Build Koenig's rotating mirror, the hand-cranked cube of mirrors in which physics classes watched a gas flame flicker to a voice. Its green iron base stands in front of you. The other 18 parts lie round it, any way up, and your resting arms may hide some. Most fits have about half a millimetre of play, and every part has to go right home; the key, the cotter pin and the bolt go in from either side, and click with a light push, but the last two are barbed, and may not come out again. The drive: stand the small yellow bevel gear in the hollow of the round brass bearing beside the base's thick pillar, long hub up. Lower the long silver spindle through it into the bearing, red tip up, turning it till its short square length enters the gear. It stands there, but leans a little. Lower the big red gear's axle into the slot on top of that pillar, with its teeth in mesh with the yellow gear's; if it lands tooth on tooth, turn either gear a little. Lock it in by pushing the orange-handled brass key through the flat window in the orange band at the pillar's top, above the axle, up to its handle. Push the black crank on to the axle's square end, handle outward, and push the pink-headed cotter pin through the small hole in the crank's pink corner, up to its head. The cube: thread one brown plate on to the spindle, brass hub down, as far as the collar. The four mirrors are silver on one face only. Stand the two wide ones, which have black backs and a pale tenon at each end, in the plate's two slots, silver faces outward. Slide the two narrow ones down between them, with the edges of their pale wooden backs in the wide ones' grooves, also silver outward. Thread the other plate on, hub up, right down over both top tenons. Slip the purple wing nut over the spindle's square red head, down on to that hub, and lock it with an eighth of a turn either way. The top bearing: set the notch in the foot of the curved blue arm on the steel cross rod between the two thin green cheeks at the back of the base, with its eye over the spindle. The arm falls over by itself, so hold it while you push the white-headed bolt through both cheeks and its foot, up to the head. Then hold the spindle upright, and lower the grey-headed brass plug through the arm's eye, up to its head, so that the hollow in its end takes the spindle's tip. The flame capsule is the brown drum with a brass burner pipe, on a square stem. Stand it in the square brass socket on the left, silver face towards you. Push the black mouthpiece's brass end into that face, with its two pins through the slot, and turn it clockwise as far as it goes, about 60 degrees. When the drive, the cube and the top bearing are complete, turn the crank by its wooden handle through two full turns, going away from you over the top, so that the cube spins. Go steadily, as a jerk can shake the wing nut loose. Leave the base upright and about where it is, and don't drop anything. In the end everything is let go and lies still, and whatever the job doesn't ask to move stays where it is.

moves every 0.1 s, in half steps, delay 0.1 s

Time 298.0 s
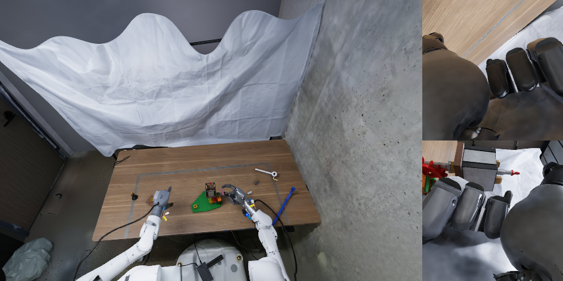C548 R512767389405470488524456414056e571772266 L422791393495589546478454586078e369738268

L439526514499470473500e526542471
L438530512497470474500e527544473
L439532511496472473500
L439528514499472473500
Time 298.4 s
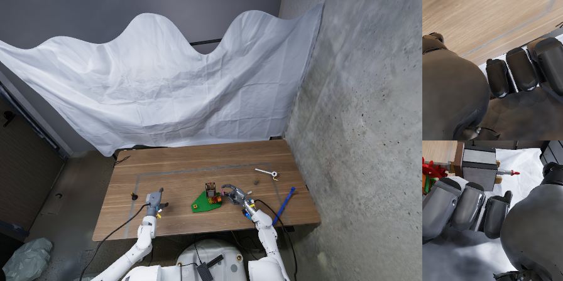C548 R512767389405470488524456414056e571772266 L411798395503591542454464581078e374744263

L439526514499470473500
L438530512496470473500
L436528513497470474500
L439524514498472476500
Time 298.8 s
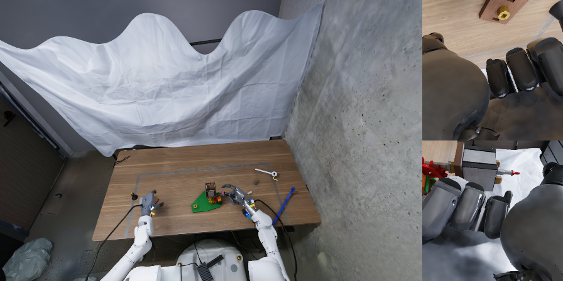C548 R512767389405470488524456414056e571772266 L400806396513591541433478571078e379751261

L446520513500474477500
L457510514499480483500
L466506512500484487500
L470504511501486489500
